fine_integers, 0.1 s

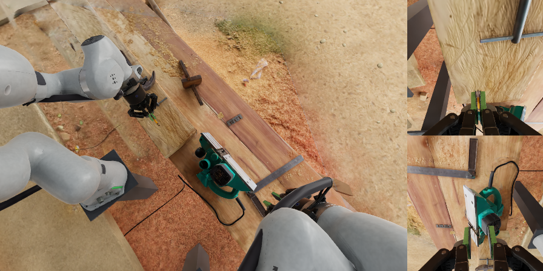R 401 -151 297, 0 26 -97, -100 0 0, 28. L 297 367 129, 2 -38 -93, 100 0 2, 6. Camera 262 -10 878, 19 22 -96, 76 -64 0
40096,-15094,29699,-20776,20854,2718,2840,29736,36700,12948,20051,19985,-3742,610

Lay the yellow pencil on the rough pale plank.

40096,-14883,29675,-20791,20814,2751,2817,29039,39588,9422,20190,20053,-3976,3
